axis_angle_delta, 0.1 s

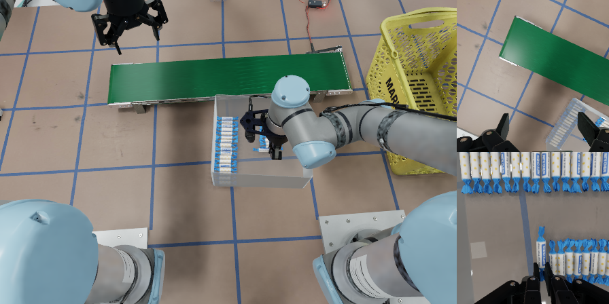R 327 -131 39, 0 0 -100, 99 -10 0, 11. L 477 199 342, -1 5 -100, 43 -90 -5, 89. Camera -38 20 897, 39 -2 -92, -6 -100 -1

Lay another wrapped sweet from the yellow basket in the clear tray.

right position: -0.4 0.0 -1.0; rotation: 0.23 0.14 0.96 0.1; gripper: 0.0
left gripper: 8.9
